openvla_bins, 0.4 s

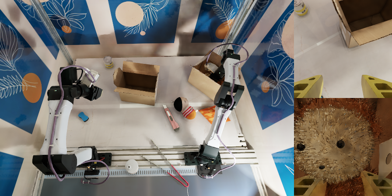R 438 -119 1119, -9 36 93, 71 -63 31, 37. L -255 -45 845, 33 -12 94, 88 41 -26, 42. Camera 998, -1 -50 -87

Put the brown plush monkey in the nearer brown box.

122 134 125 123 122 131 141 128 128 128 128 128 128 116
